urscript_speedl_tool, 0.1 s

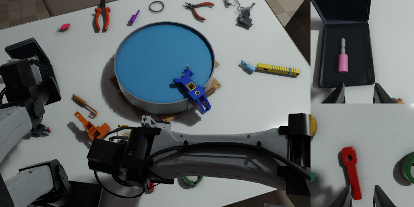R -47 659 181, 3 96 27, 99 0 -13, 25. L -365 657 413, -24 69 68, 94 0 33, 30. Camera 737, -6 88 47, 100 7 0

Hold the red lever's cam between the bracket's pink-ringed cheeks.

speedl(in_tool([-0.094, -0.009, -0.005, 0.14, 0.31, -0.24]), a=5) # right
rq_move(187) # right
speedl(in_tool([-0.017, -0.077, 0.097, 0.16, 0.02, -0.17]), a=5) # left
rq_move(179) # left
